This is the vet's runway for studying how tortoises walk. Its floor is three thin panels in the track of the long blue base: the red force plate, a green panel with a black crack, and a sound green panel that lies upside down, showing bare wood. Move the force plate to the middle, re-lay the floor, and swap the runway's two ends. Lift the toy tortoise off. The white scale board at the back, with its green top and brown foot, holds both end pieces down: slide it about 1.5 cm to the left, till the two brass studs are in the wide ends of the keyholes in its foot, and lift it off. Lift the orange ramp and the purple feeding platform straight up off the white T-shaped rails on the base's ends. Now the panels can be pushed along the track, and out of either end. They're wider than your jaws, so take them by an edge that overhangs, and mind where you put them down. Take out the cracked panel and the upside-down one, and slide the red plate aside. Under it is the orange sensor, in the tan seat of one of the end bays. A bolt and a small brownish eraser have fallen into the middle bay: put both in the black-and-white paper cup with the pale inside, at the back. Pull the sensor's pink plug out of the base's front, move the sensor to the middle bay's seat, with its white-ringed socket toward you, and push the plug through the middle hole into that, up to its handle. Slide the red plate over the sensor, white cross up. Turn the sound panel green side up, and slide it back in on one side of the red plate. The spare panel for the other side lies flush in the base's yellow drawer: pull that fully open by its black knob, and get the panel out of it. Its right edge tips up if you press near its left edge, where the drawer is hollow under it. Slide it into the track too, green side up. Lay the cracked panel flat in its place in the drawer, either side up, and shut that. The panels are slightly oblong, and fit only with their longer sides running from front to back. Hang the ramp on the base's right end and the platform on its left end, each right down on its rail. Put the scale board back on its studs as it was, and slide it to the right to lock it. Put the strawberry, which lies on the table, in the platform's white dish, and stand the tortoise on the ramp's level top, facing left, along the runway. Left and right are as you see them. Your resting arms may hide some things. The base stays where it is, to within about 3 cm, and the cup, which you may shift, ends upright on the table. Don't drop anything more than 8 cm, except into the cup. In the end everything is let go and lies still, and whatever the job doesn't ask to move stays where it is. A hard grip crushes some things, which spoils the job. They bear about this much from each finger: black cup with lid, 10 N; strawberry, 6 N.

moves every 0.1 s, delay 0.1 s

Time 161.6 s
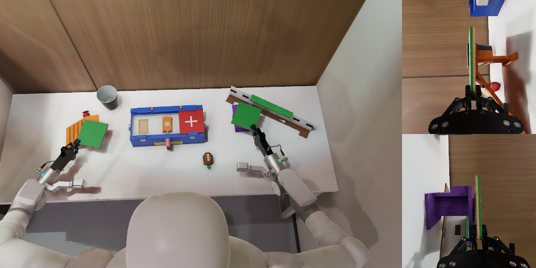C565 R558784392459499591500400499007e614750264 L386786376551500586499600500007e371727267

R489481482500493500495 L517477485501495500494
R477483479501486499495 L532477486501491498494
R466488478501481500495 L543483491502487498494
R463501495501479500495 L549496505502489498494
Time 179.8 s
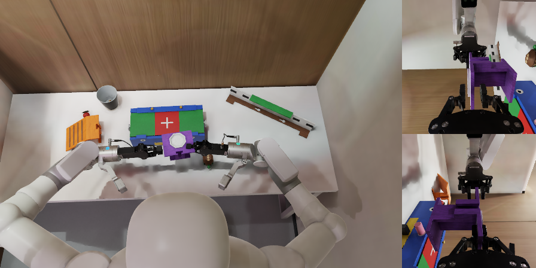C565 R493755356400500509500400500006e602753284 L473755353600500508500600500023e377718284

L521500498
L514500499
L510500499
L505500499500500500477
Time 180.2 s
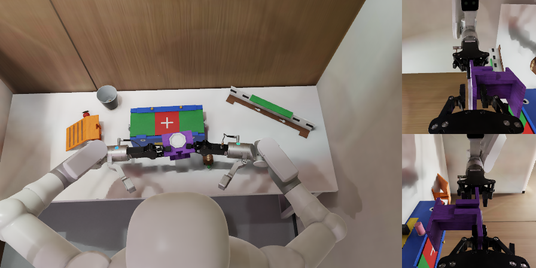C565 R493755356400500509500400500006e602753284 L480755353600500507500600500023e379718287

L502500498500500500477
L501501499499500500487
L500500500499500500495
L500500500500501500495
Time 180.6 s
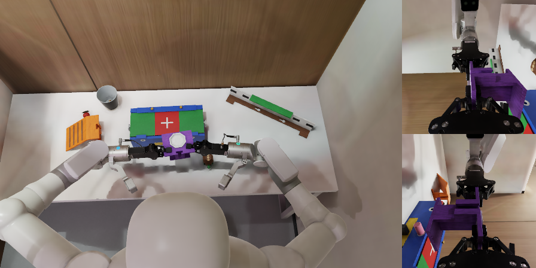C565 R493755356400500509500400500006e602753284 L480755352600500507500600500006e379718287

L500500499500501500495
hold
hold
hold
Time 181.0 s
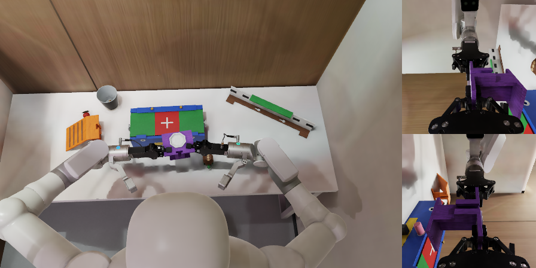C565 R493755356400500509500400500006e602753284 L480755352600500506500600500006e379718287

hold
R500500500500499500519
R500500500500500500519
R500499501500500500516
hold
R500498499
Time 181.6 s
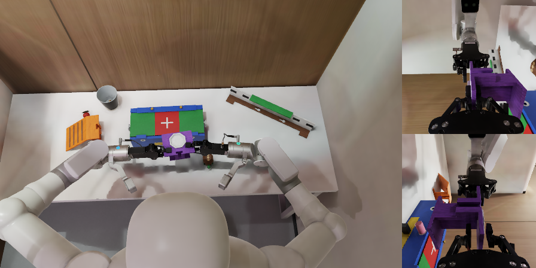C565 R494755356400501508499400500024e602753284 L480755352600500506500600500006e379718287

hold
hold
R504499499
R509499498
R519499498 L493501503500494500495
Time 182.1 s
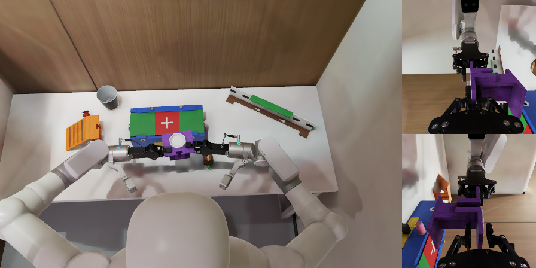C565 R495755356400501508499400500024e603752284 L480755352600500506500600500006e378718286

R526498498 L486501506500489500495
R522499499 L469501510500478499495
R515500500e510489497 L457501514500469499495
R507500500e507490500 L448503515499464500495
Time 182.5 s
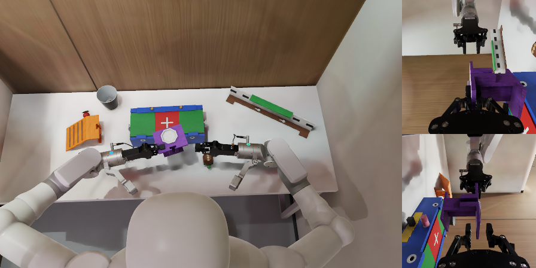C565 R503755355400500508500400500024e606750281 L472755357595500530500600501006e373717277

R503500501 L447502515499462500495
L448505516499462499495
L450509517499463499495
L453516520498463499495
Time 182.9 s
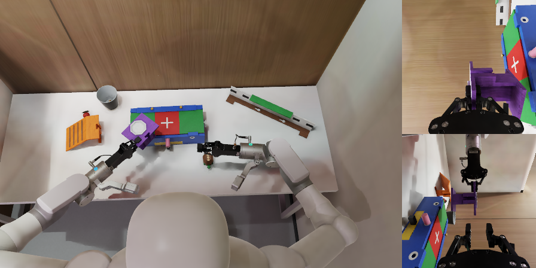C565 R504755355400500508500400500024e608748281 L449756365565499576500600502006e367716260

L456520522499463499495
Re504492503 L464525524499467500495
Re504491503 L470528526499470500495
L481533531499481500495
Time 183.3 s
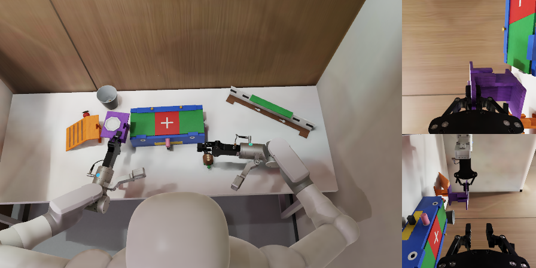C565 R504755355400500508500400500024e609747282 L430764376517499599500600501006e369720265

L493539532499492499495
L499534527500496500495
L506527519
L508515510
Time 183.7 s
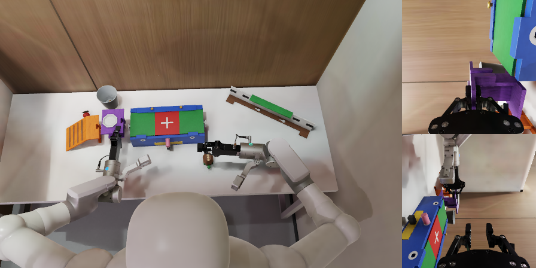C565 R504755355400500508500400500024e609745282 L426777387503500600500600500006e375729278

Re503493502 L507507504
Re503493502 L504501501
hold
hold
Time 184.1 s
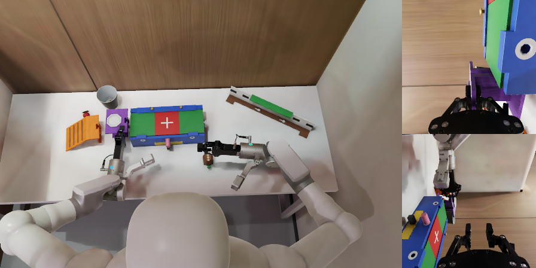C565 R504755355400500508500400500024e610744282 L429779389503500600499600500006e378731281

hold
L500500500
L501501499
L502501498499501499495
L503501497
L501500497
L501501498
